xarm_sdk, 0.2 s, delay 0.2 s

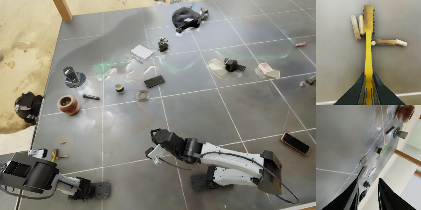R 199 -39 302, 65 49 -57, 20 62 76, 30. L 129 527 128, 39 -8 -92, 12 -98 14, 10. Camera -121 -50 1047, 54 -2 -84, -7 -100 -2
right.set_servo_cartesian([198.5, -38.9, 302.3, 127.1, 18.0, 140.3])
right.set_gripper_position(256)
left.set_servo_cartesian([128.7, 527.3, 128.2, 171.2, -21.6, 10.3])
left.set_gripper_position(88)

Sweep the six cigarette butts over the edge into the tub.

right.set_servo_cartesian([198.5, -38.9, 302.4, 127.1, 18.0, 140.3])
right.set_gripper_position(260)
left.set_servo_cartesian([119.8, 592.8, 123.2, 171.8, -21.2, 9.0])
left.set_gripper_position(0)
